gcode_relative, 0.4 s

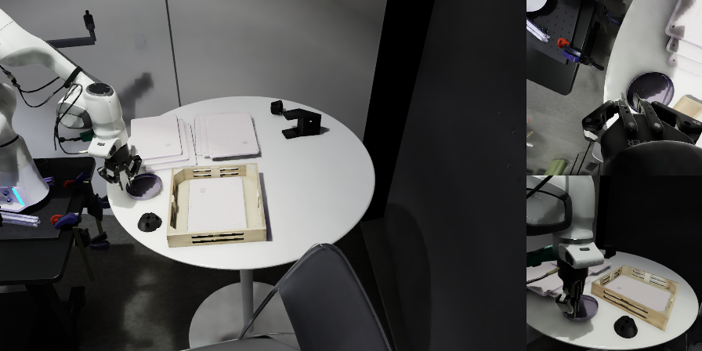R 392 -111 43, 1 0 -100, 86 51 1, 25. Camera 828 -1202 1006, 0 76 -65, 100 0 0

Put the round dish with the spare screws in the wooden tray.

G91 G1 X-0.4 Y-0.1 Z-9.7 A0.0 B0.0 C0.0 S25.4
